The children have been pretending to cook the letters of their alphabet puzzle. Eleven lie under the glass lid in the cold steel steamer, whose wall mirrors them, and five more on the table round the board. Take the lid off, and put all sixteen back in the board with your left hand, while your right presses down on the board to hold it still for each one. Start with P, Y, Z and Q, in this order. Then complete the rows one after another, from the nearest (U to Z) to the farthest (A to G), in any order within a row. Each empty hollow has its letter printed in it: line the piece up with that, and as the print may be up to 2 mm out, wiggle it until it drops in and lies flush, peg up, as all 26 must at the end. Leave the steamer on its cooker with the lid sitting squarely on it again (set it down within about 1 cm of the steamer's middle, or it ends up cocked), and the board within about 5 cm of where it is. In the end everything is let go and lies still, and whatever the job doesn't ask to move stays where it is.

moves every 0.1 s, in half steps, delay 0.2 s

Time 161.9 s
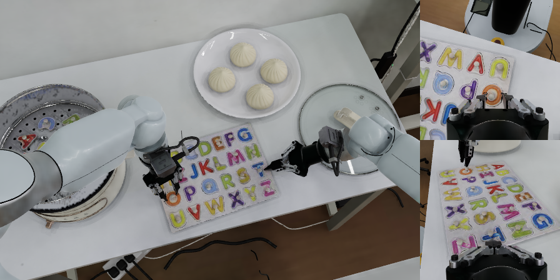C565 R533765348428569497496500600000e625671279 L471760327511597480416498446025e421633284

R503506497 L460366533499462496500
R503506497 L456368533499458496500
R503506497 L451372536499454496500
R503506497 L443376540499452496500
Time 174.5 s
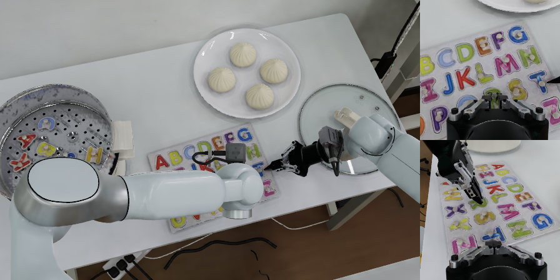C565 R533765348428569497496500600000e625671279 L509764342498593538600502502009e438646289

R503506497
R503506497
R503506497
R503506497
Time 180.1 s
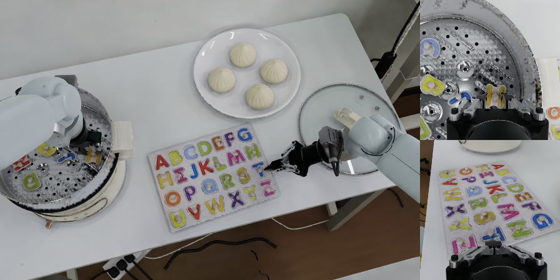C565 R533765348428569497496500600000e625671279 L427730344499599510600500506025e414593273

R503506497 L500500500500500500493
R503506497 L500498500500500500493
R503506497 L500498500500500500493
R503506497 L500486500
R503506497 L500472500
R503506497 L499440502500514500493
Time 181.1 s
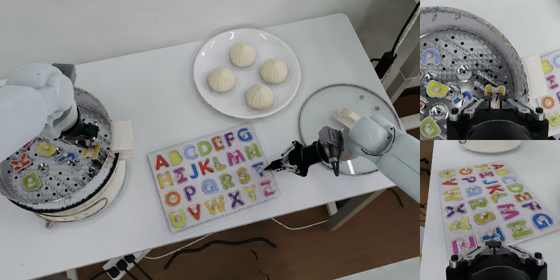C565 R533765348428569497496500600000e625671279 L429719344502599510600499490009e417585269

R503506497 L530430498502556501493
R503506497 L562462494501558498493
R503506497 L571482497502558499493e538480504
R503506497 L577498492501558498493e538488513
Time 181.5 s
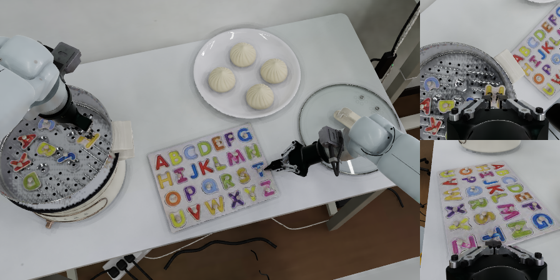C565 R533765348428569497496500600000e625671279 L433704344506599509587499451009e425573266

R503506497 L569500490501558498493
R503506497 L566506493499558498493
R503506497 L567516491499558498493
R503506497 L560530494499558498493e485536523
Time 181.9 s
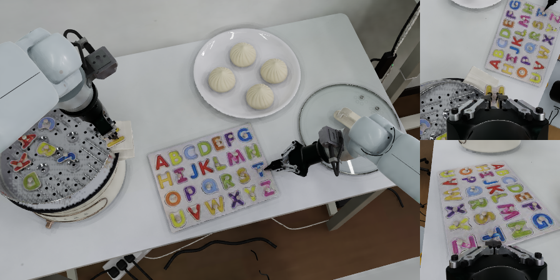C565 R533765348428569497496500600000e625671279 L447702342511599506558499419009e430572268

R503506497 L552538493499558498493e472548526
R503506497 L551550497499556496493
R503506497 L542556497499558496493
R503506497 L528564495497558497493e488566536
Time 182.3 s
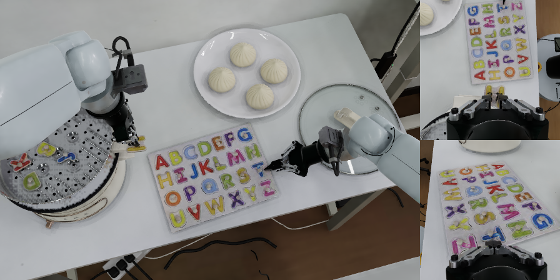C565 R533765348428569497496500600000e625671279 L458709341513599501519498402009e430578273

R503506497 L519566497498558499493e478576533
R503506497 L519570499499556498493
R503506497 L517570498497556497493
R503506497 L511574499496556499493e502580532
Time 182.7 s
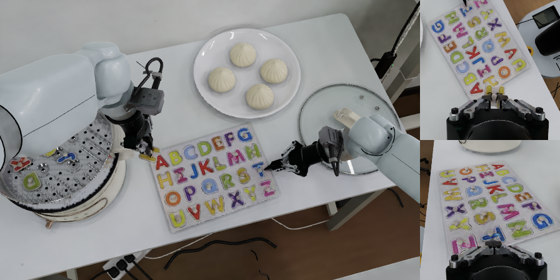C565 R533765348428569497496500600000e625671279 L463719341513599495481497402009e429588279

R503506497 L506578500498558499493e496588528
R503506497 L515586498497556497493
R503506497 L513590499496556499493
R503506497 L506596500498554499493e516598523
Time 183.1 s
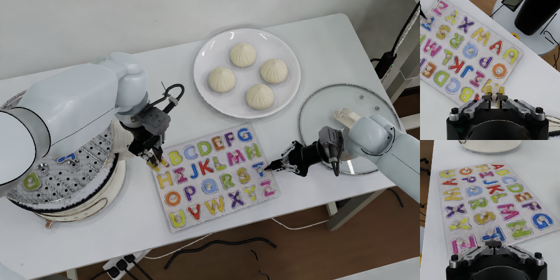C565 R533765348428569497496500600000e625671279 L465736340510599487437496422009e431605286

R503506497 L498600501498552499493e506606514
R503506497 L505586497499534498493
R503506497 L506568502500520500493
R503506497 L501540502500510500493e497554497
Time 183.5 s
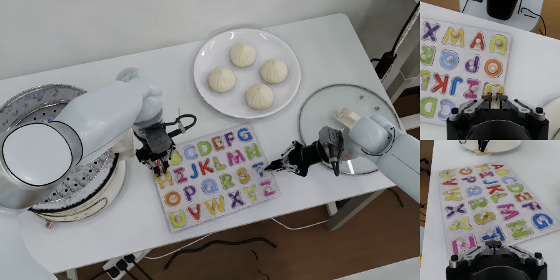C565 R533765348428569497496500600000e625671279 L466754340504598483412495452009e434622290

R503506497 L498526501e481546493
R503506497 L502512501
R503506497 L500504500
R503506497
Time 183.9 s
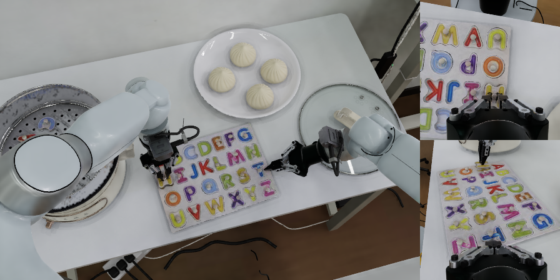C565 R533765348428569497496500600000e625671279 L467762340503598483409495458009e434632290

R503506497 L496500501
R503506497
R503506497
R503506497
R503506497
R503506497
R503506497
R503506497
R503506497
R503506497
R503506497 L501504498500498500493
R503506497 L499506498500496500493
R503506497 L499508496
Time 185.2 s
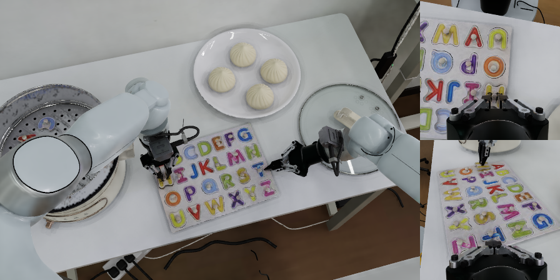C565 R533765348428569497496500600000e625671279 L466762340503599483409496458009e434633290

R503506497 L501506496e487520494
R503506497 L502504499e486522492
R503506497 L506504500
R503506497 L506504500
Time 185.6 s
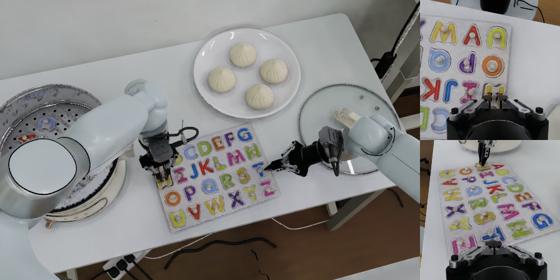C565 R533765348428569497496500600000e625671279 L466763340503599483410495457009e433634289

R503506497 L502504499
R503506497
R503506497 Le493514496
R503506497 L501502502e493516496
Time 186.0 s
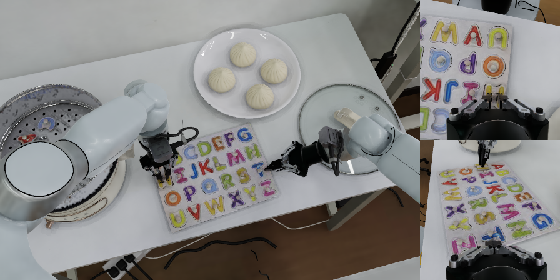C565 R533765348428569497496500600000e625671279 L466764340503598483410495456009e432636289

R503506497
R503506497 L499502502
R503506497 L502502501
R503506497 L500502500502500501493
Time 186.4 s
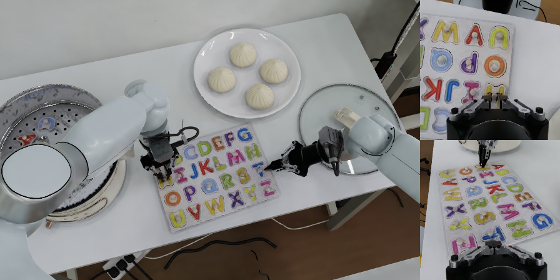C565 R533765348428569497496500600000e625671279 L466764340504598483410496456009e431637288

R503506497 L498500501504502501493
R503506497 L500502500506500500493
R503506497 L502502499506500500493e480502490
R503506497 L502502499506500500493e480504490
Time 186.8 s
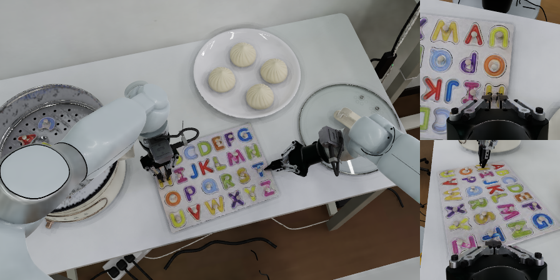C565 R533765348428569497496500600000e625671279 L466764340503599485410496456009e430637288

R503506497 L501502498505500497493
R503506497
R503506497
R503506497
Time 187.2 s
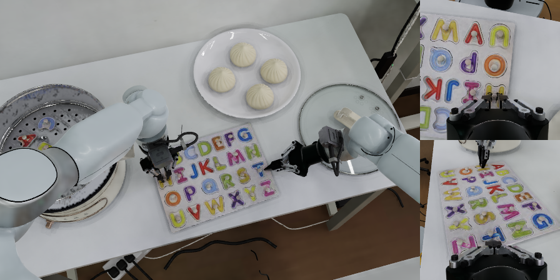C565 R533765348428569497496500600000e625671279 L466765340505599488410499456009e427637287

R503506497
R503506497
R503506497
R503506497
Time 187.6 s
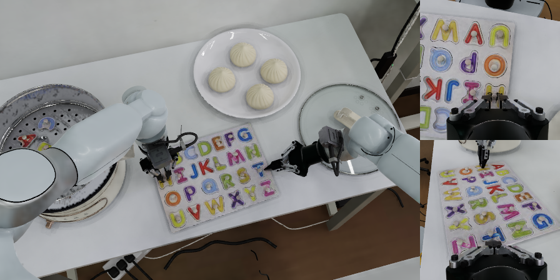C565 R533765348428569497496500600000e625671279 L466765340505599489410499456009e427637286

R503506497
R503506497
R503506497
R503506497
R503506497
R503506497
R503506497 L500500500500500500518
R503506497 L500500500500500500518
R503506497 L500500500500500500514
R503506497
R503506497
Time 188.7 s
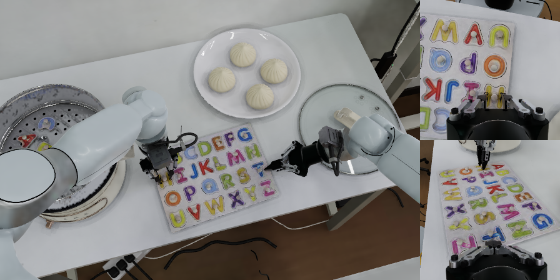C565 R533765348428569497496500600000e625671279 L466765340505599489410499456023e426637286

R503506497
R503506497
R503506497 L499486502
R503506497 L499472502
R503506497 L501436504504490501500
R503506497 L500410506508482502500
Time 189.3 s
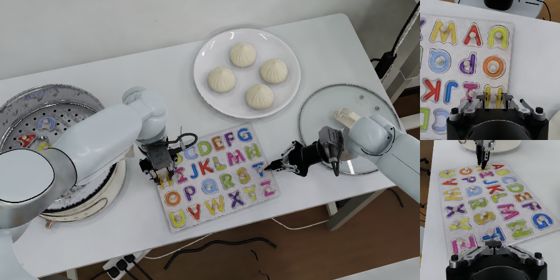C565 R533765348428569497496500600000e625671279 L466764340504599488410499456025e425636286

R503506497 L490384506510472503500
R503506497 L482374503510462503500
R503506497 L476368504512454503500
R503506497 L479370502514452504500
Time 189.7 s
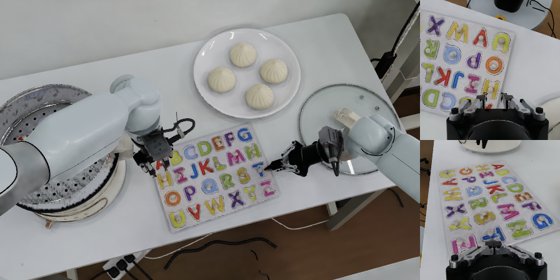C565 R533765348428569497496500600000e625671279 L465749340504600492417499444025e419626283

R503506497 L470376502512448503500
R503506497 L464380503510446503500
R503506497 L443396505508444502500
R503506497 L428408505508444502500
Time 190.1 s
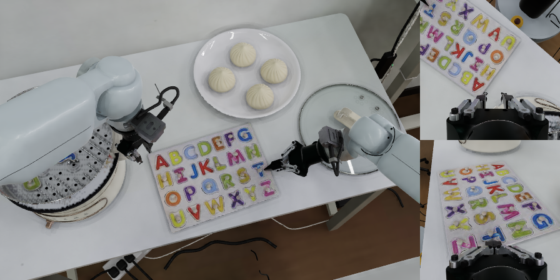C565 R533765348428569497496500600000e625671279 L457722340501600502447502415025e408609273

R503506497 L403436505503442503500
R503506497 L395454504502442501500
R503506497 L382478507500442500500
R503506497 L374490507501442498500e477490465
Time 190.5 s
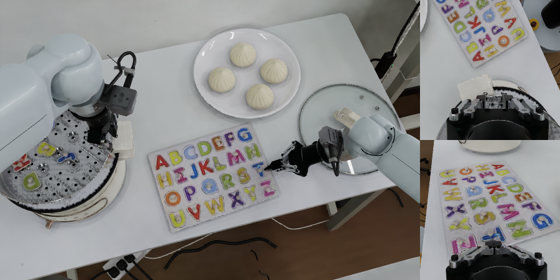C565 R533765348428569497496500600000e625671279 L441706341498600505486504401025e400602263

R503506497 L374510505499444498500e482498474
R503506497 L372522506498448499500
R503506497 L415562506497456497500
R503506497 L456598502497462495500
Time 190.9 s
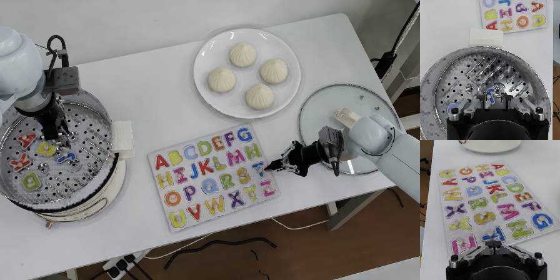C565 R533765348428569497496500600000e625671279 L417705341497600503526503404025e395603258

R503506497 L486594496495476496500
R503506497 L499570498496488499500e512522524
R503506497 L503538505e516500519
R503506497 L498524501
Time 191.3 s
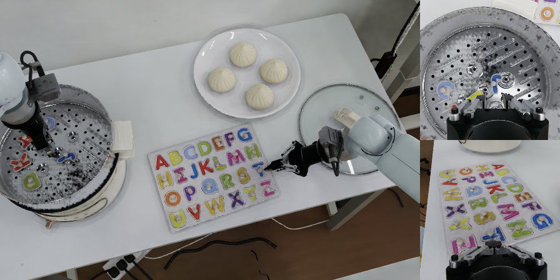C565 R533765348428569497496500600000e625671279 L408721341499600500547500412025e394611259

R503506497 L497510503
R503506497 L501504502
R503506497
R503506497
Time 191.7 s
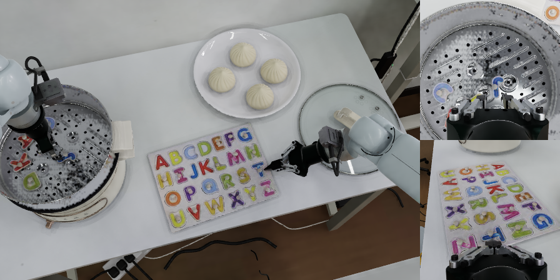C565 R533765348428569497496500600000e625671279 L408725342499600500548500412025e395611261

R503506497
R503506497
R503506497
R503506497
R503506497
R503506497
R503506497
R503506497
R503506497
R503506497 L504504501
R503506497 L508506502
R503506497 L512510501
R503506497 L514512504
R503506497 L512514503e515490514
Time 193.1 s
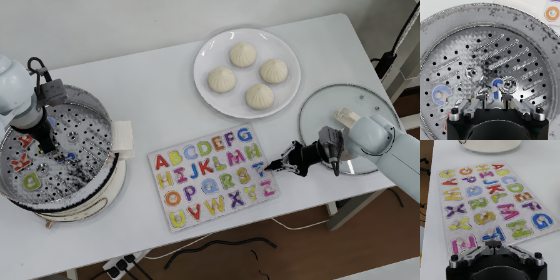C565 R533765348428569497496500600000e625671279 L409726342499600500548500412025e396612262

R503506497 L510514503e517486515
R503506497 L497508503
R503506497 L497504503
R503506497 L497504503
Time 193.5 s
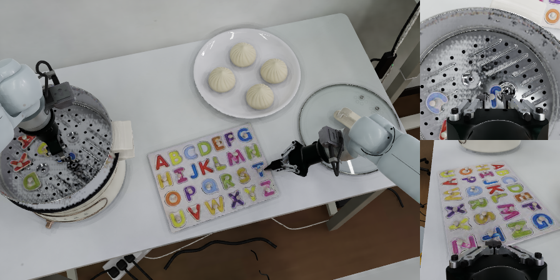C565 R533765348428569497496500600000e625671279 L412730342499600499548500412025e398611265

R503506497 L499506502
R503506497 L499504502500500500475e512486509
R503506497 L499500502501500498475e511484507
R503506497 L496496499500500500486
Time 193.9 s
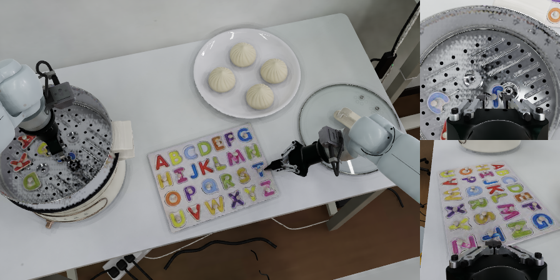C565 R533765348428569497496500600000e625671279 L411731343499600500548500412020e399611265

R503506497 L496496501499498502486
R503506497 L498496501499500502486
R503506497 L499484502
R503506497 L499470502
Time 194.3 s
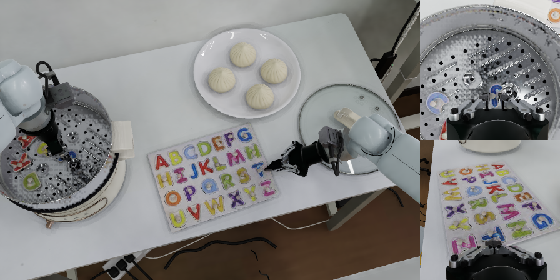C565 R533765348428569497496500600000e625671279 L411731343499600500549500413015e400609266

R503506497 L499434502502508501490
R503506497 L498406499502518499490
R503506497 L505382504502530499490e513418477
R503506497 L514374504502538499490e518416478
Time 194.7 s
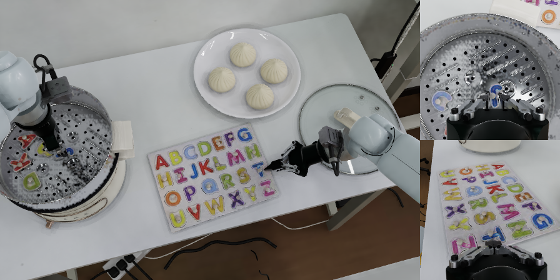C565 R533765348428569497496500600000e625671279 L412722343500600500544500410015e400604265

R503506497 L563414505502544501490
R503506497 L604460508502548501490
R503506497 L637494500499556498490
R503506497 L634498502501558496490
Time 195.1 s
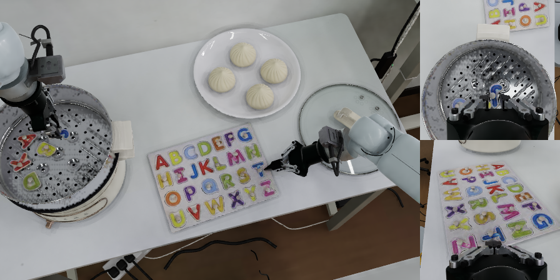C565 R533765348428569497496500600000e625671279 L419703344501600502518501402015e404592262

R503506497 L632506503501560498490
R503506497 L632516503499560498490
R503506497 L626538501499560498490
R503506497 L616558501499560496490
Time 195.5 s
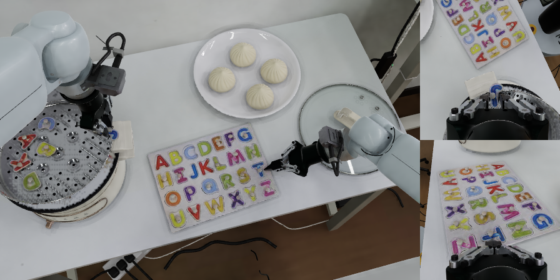C565 R533765348428569497496500600000e625671279 L446703345503600501475502403015e412590269

R503506497 L604580499497560497490
R503506497 L595592501497558497490e545574556
R503506497 L585604500497556497490e540590552
R503506497 L581612499497554495490
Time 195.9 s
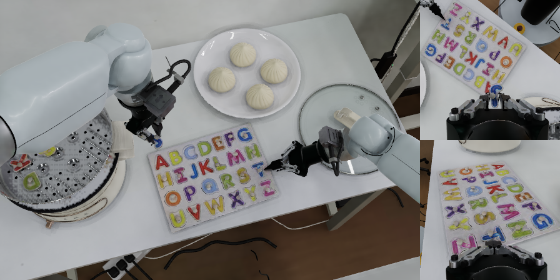C565 R533765348428569497496500600000e625671279 L468715346504600499436502423015e424597280

R503506497 L575616498497550497490
R503506497 L567618498496546499490
R503506497 L538622498496538499490e537614523
R503506497 L515624498496532499490e522620510
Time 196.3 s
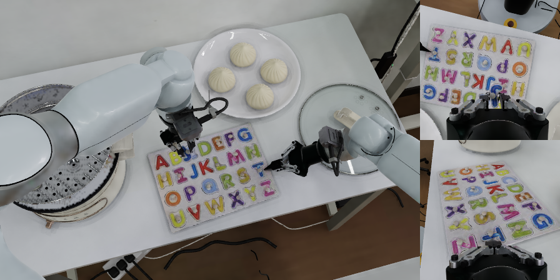C565 R533765348428569497496500600000e625671279 L482733347505600496413503450015e432611288

R503506497 L505602495497518497490
R503506497 L509576496499510498490
R503506497 L502544501
R503506497 L499530498
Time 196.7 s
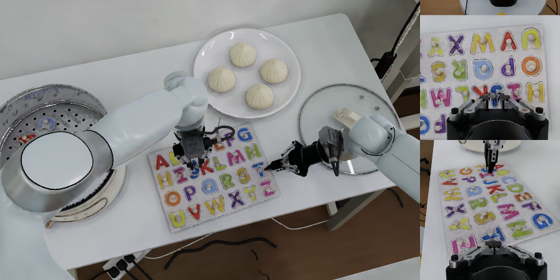C565 R533765348428569497496500600000e625671279 L487758347505600493404503473015e439632292

R503506497 L502512501
R503506497 L504506499
R503506497 L502502499
R503506497
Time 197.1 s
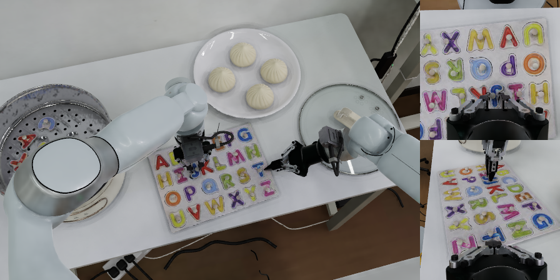C565 R533765348428569497496500600000e625671279 L487762347505600493403503474015e441637292

R503506497 L503502497
R503506497 L503502497
R503506497
R503506497
R503506497
R503506497
R503506497
R503506497
R503506497
R503506497 L498502501500502500490
R503506497 L495502503500504500490
R503506497 L495506505499506502490
R503506497 L495508505
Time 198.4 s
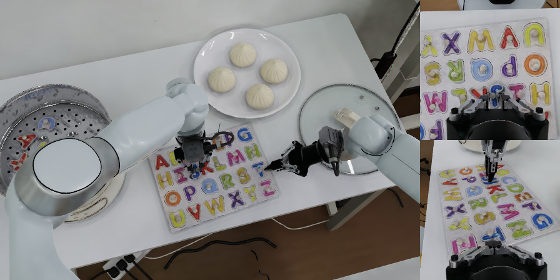C565 R533765348428569497496500600000e625671279 L487763347505600493403503475015e441638291

R503506497 L501508502
R503506497 L499504504
R503506497
R503506497 L499502502
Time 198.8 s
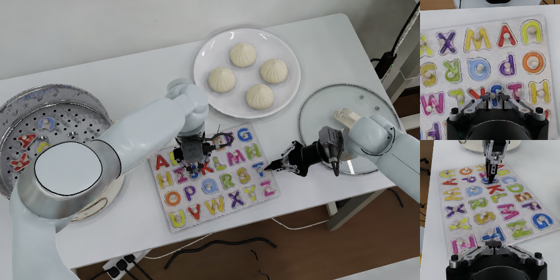C565 R533765348428569497496500600000e625671279 L486764347504600492403502477015e441640291

R503506497
R503506497
R503506497 L499500504
R503506497 L497500503
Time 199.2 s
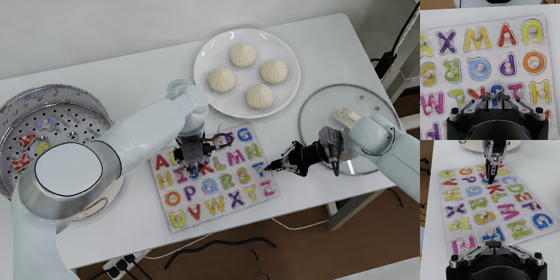C565 R533765348428569497496500600000e625671279 L486765347504600492403502477015e441641291

R503506497
R503506497 L496502501
R503506497 L499502504
R503506497 L501502504
R503506497 L499502502502500501490
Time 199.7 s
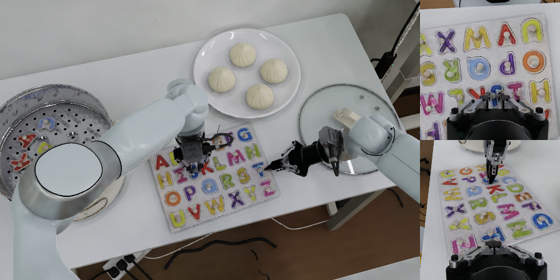C565 R533765348428569497496500600000e625671279 L486765347504600492403502477015e441641291

R503506497 L496502499504502501490
R503506497 L498502499506500502490
R503506497 L502502501505500504490
R503506497 L501502498505500504490
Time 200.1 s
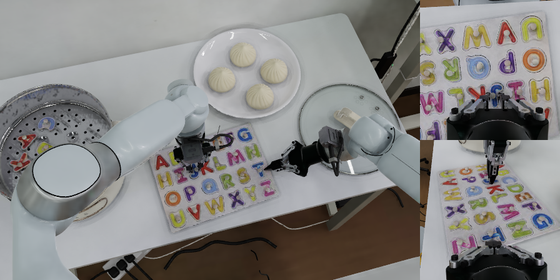C565 R533765348428569497496500600000e625671279 L486765348503600494402502478015e440642291

R503506497 L499504498505500504490
R503506497 L501504498
R503506497
R503506497
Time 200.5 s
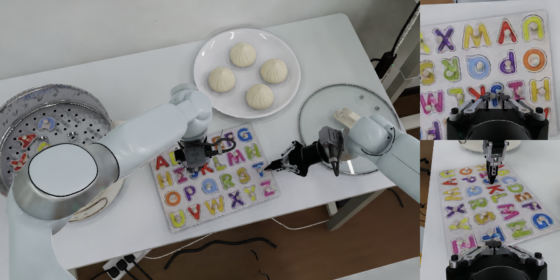C565 R533765348428569497496500600000e625671279 L486765348501600498403500478015e439641291

R503506497 L499504498
R503506497 L499504498
R503506497
R503506497
R503506497
R503506497
R503506497
R503506497
R503506497
R503506497
R503506497 L500500500
R503506497 L500498500
R503506497 L500496500
R503506497
R503506497 L500496500
R503506497 L499496502
R503506497 L499496502498500499490
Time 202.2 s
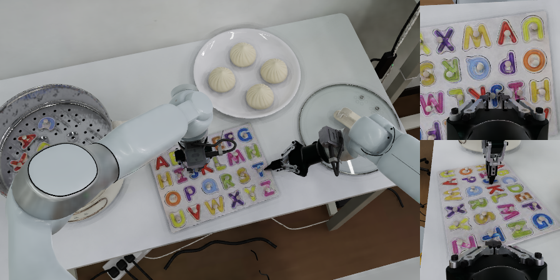C565 R533765348428569497496500600000e625671279 L486765347501600498402500478015e439640291

R503506497 L498494501495500496490
R503506497 L498496501493500496490
R503506497 L499498502493500496490
R503506497 L502502501
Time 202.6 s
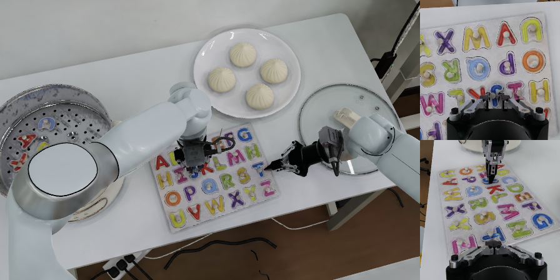C565 R533765348428569497496500600000e625671279 L486764347501600496402501478015e440640291

R503506497 L501504498
R503506497 L501504496
R503506497 L502504499
R503506497 L502504499
